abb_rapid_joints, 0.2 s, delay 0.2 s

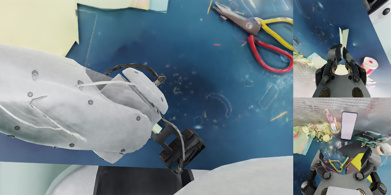R joints -88 -80 93 -126 -77 -2 63, 463 -248 186, 81 11 -57, 12 -99 -1, 121. L joints 4 -49 33 -129 67 -25 -50, 208 96 56, 10 -21 -97, -69 69 -21, 2. Camera 144 193 838, 11 -15 -98, 0 -99 15
T_ROB_R: MoveAbsJ [-88.0,-79.8,92.9,-125.6,-77.3,-2.5,63.4], vmax, fine, tool0;
T_ROB_R: g_MoveTo 120.6;
T_ROB_L: MoveAbsJ [4.3,-49.2,33.2,-129.2,66.6,-25.1,-49.9], vmax, fine, tool0;
T_ROB_L: g_MoveTo 1.9;

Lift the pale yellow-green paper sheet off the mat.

T_ROB_L: MoveAbsJ [0.3,-62.1,28.4,-116.7,40.6,-37.8,-55.7], vmax, fine, tool0;
T_ROB_L: g_MoveTo 0.0;
